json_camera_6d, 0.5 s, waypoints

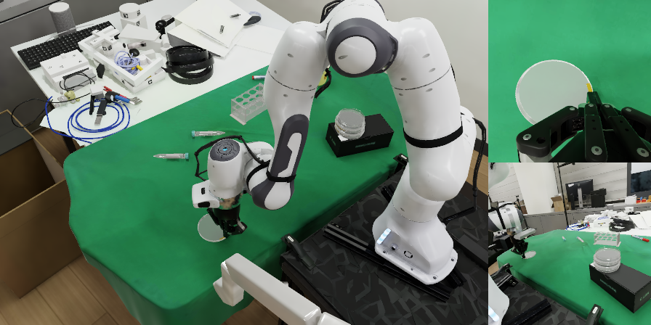R -49 205 1217, -1 68 73, 79 46 -41, 3. Camera 1053, 1 -68 -74
{"arm": {"position": [-0.049, 0.205, 1.217], "rotation": [0.619, -0.571, 0.539, 0.785, 0.461, -0.414], "gripper": 0.003}}

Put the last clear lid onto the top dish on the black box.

{"arm": {"position": [0.041, 0.083, 1.224], "rotation": [0.946, -0.227, 0.231, 0.323, 0.701, -0.636], "gripper": 0.000}}
